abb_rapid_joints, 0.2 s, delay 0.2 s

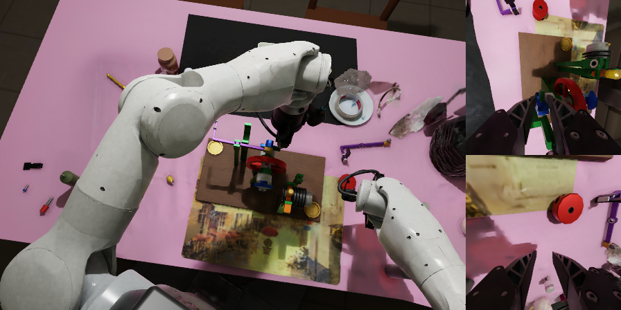R joints 7 -49 -39 -86 10 31 43, 508 -262 58, 30 -19 -93, 92 30 24, 27. L joints -21 -90 59 -52 -83 42 -68, 480 50 176, -23 -10 -97, -90 -36 25, 18. Camera 152 -5 960, 28 17 -95, 53 -85 0
T_ROB_R: MoveAbsJ [6.8,-49.4,-39.1,-86.4,10.3,30.7,43.0], vmax, fine, tool0;
T_ROB_R: g_MoveTo 26.6;
T_ROB_L: MoveAbsJ [-20.5,-89.8,59.0,-51.8,-82.6,42.3,-68.3], vmax, fine, tool0;
T_ROB_L: g_MoveTo 18.2;

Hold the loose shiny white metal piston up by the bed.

T_ROB_R: MoveAbsJ [5.1,-62.6,-55.4,-69.6,-6.3,26.9,48.0], vmax, fine, tool0;
T_ROB_R: g_MoveTo 25.8;
T_ROB_L: g_MoveTo 17.6;
